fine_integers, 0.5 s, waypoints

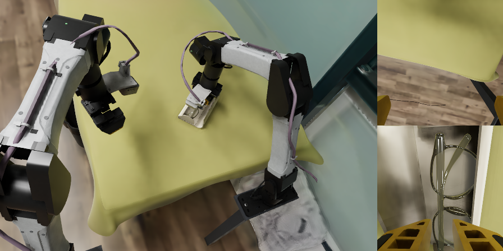R 387 -230 55, 1 0 -100, 78 63 1, 18. L 297 129 222, 2 -15 -99, -96 -27 3, 93. Camera -106 176 780, 45 -36 -82, -37 -91 19
38710,-22951,5495,13466,28306,83,1782,29712,12870,22224,24080,-18312,1594,9338

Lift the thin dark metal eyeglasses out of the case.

38525,-22875,3895,13567,28410,-273,1676,29794,12823,22188,24055,-18308,1623,9400
